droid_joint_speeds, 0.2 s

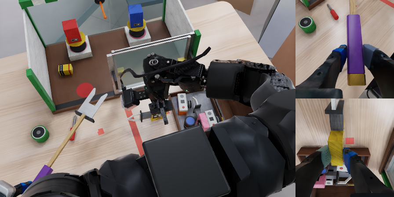R joints 46 23 -73 75 42 31 -78, 271 -83 77, -1 -6 -100, 99 -11 0, 18. L joints 55 -74 5 80 -27 -24 -46, 153 275 129, 58 -62 -53, -73 -68 -1, 20. Camera -51 66 787, 45 -16 -88, -34 -94 0

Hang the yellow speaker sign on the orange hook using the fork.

[-0.22, 0.54, 0.20, 0.64, -0.12, -0.23, 0.53, 0.97, 0.00, 0.00, 0.00, 0.00, 0.00, 0.00, 0.00, 0.92]
